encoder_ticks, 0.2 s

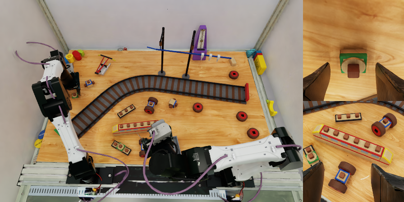R joints 97 75 60 -20 63 31, 99 33 241, 83 49 -26, 51 -86 0, 56. L joints 20 132 109 -58 1 7, 422 464 25, 16 3 -99, 24 -97 1, 55. Camera -178 10 953, 51 3 -86, 2 -100 -2
3156,2901,2731,1818,2761,2405,56,2276,3548,3289,1391,2059,2123,55

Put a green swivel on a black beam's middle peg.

3156,2901,2731,1818,2761,2405,56,2274,3551,3279,1403,2058,2120,55
